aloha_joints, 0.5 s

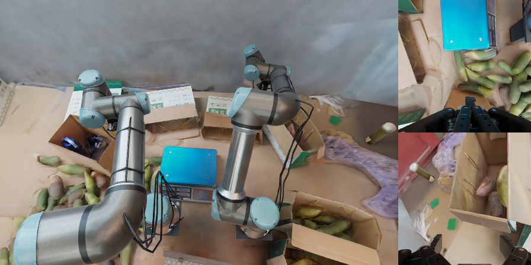R joints 80 -46 69 -111 -130 -33, 727 -382 317, -14 -62 -77, -44 74 -51, 88. L joints 102 -105 115 -99 -90 -72, 340 417 452, 0 0 -100, -99 11 0, 1. Camera -160 30 1272, 51 3 -86, 4 -100 -1
[1.776, -1.839, 2.000, -1.729, -1.575, -1.258, 0.01, 1.391, -0.807, 1.209, -1.934, -2.264, -0.577, 1.00]

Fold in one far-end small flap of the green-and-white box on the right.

[1.776, -1.839, 2.000, -1.729, -1.575, -1.258, 0.00, 1.394, -0.761, 1.236, -2.003, -2.263, -0.573, 1.00]
